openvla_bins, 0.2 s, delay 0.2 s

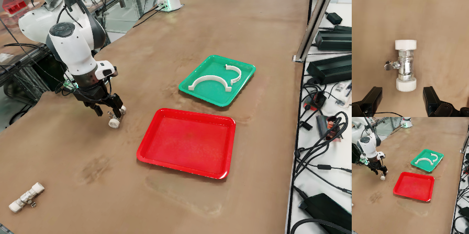R -274 -8 812, 12 65 75, 98 7 -21, 63. Camera 642, -12 -65 -75

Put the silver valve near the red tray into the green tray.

129 136 137 129 128 129 223
